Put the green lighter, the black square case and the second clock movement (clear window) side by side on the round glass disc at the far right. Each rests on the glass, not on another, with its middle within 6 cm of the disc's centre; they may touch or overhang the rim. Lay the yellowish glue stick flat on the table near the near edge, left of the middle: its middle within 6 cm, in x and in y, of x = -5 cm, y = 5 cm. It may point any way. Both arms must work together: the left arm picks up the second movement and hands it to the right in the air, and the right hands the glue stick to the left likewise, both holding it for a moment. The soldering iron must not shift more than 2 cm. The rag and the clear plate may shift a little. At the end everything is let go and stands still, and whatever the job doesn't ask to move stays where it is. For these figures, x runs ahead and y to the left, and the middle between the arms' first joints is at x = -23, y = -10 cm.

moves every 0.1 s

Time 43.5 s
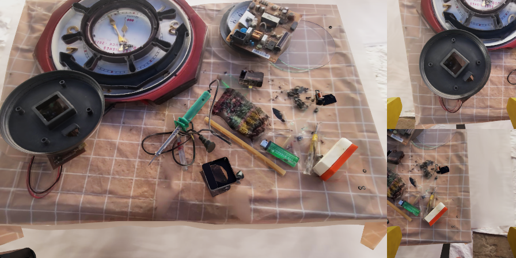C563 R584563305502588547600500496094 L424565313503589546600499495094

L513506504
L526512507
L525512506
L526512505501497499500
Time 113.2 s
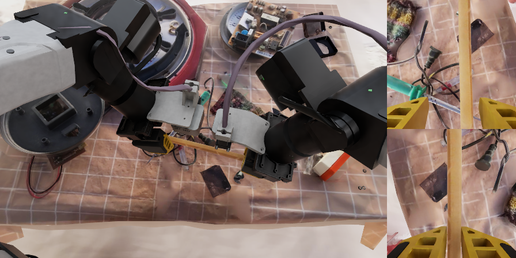C563 R520613292465593509527501596011 L491611303548587491473505404044

L496513491496499502500
L495511491496500502500
L495510491496500502495
L495510491496500502495
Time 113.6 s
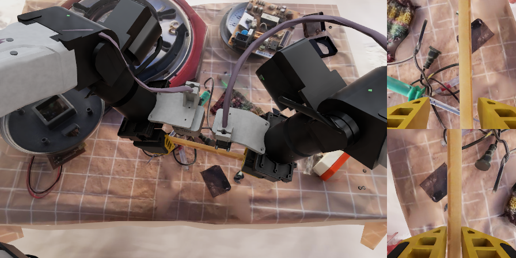C563 R520613292465593509527501596011 L491612302548587490473504404040

L495510491497500502492
L496507493497500502492
L498503496499500501492
L499501499499500500492
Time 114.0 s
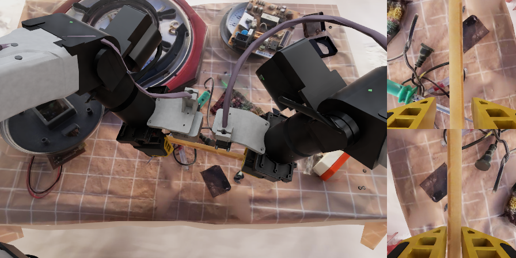C563 R520613292465593509527501596011 L490614301546588488473501404028

L499501499499500500492
L499501499500500500492
L499501499500500500492
L499500500500500500492
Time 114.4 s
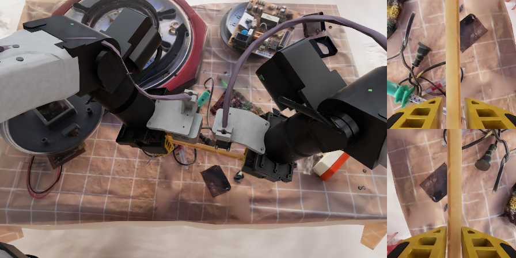C563 R520613292465593509527501596011 L490615300546588487473500404016

L500499501500500500492
L500498501500500500494
L501498501501500500495
L501498502501500500495
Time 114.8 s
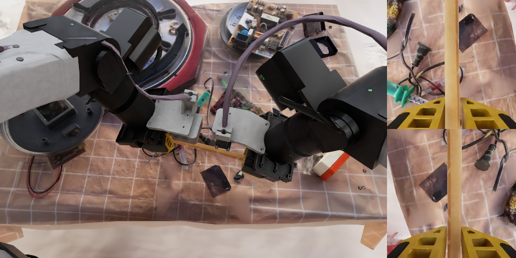C563 R520613292465593510528500596011 L490615300546588487473500404010

L500499501500500500495
L500498501500500500506
L501498501
L501498502
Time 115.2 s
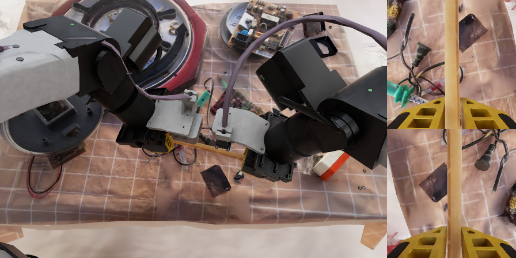C563 R520613292465593510528500596011 L490615300546588487473500404010

L501498502
L501498502
L501498502
L501498502
L501499502
L501499502
hold
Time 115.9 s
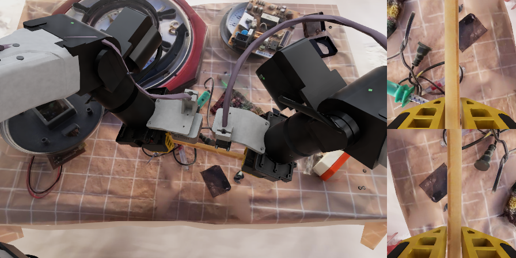C563 R520613292465593510528500596011 L490615300546588487473500404010

R500500499500500500526 L501499501501500499490
R500500499500499500526
R500500499500500500514
hold
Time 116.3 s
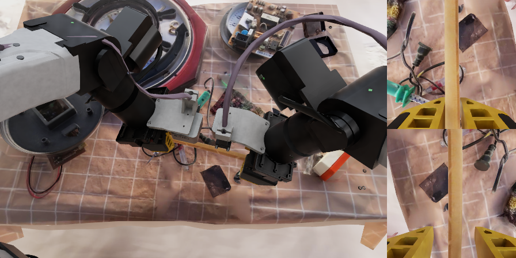C563 R520613292465593510528500596035 L490614300546588487473500404010

hold
hold
R515497498 L493504501
R529493496 L486508503
